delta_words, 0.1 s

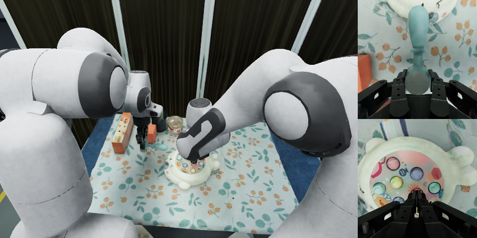R 76 747 539, 1 100 1, 96 0 -27, 2. L -152 711 606, -2 97 -23, -9 -23 -97, 34. Camera 822, 1 68 73, 100 -1 0

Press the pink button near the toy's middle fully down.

R right 25 up 20 away 1 tipnear 1 cw 1 close 1 L right 22 up 10 near 13 tipnear 8 ccw 11 tipright 4 close 34
